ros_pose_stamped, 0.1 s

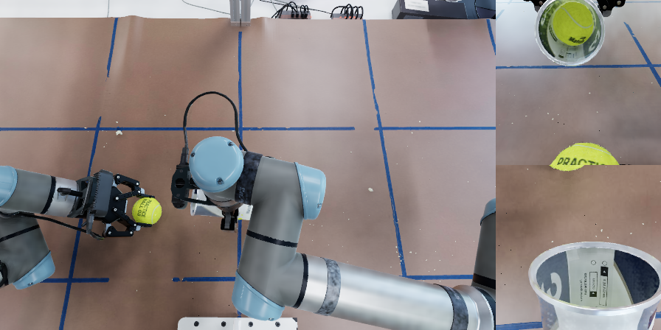R 362 3 89, 4 -6 -100, 100 -7 5, 75. L 356 208 48, -1 -71 -71, -100 2 0, 65. Camera 186 -20 807, 35 -1 -94, -2 -100 1
right_pose: {position: {x: 0.3621, y: 0.0030, z: 0.0889}, orientation: {x: 0.733, y: 0.679, z: -0.004, w: 0.036}}
right_gripper: {position: 0.0745}
left_pose: {position: {x: 0.3563, y: 0.2076, z: 0.0477}, orientation: {x: 0.647, y: -0.659, z: 0.269, w: 0.273}}
left_gripper: {position: 0.0650}

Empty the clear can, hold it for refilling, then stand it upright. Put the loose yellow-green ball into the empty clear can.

right_pose: {position: {x: 0.3471, y: 0.0009, z: 0.0752}, orientation: {x: 0.709, y: 0.698, z: -0.075, w: 0.073}}
right_gripper: {position: 0.0345}
left_pose: {position: {x: 0.3511, y: 0.2008, z: 0.0364}, orientation: {x: 0.646, y: -0.660, z: 0.268, w: 0.274}}
left_gripper: {position: 0.0252}
